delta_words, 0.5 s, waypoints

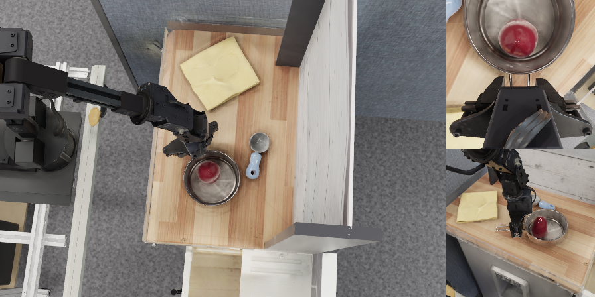R -54 929 214, 2 100 -1, -88 1 -48, 39. Camera 959, 0 98 22, 100 0 0

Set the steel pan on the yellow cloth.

R down 1 tipaway 0 close 32
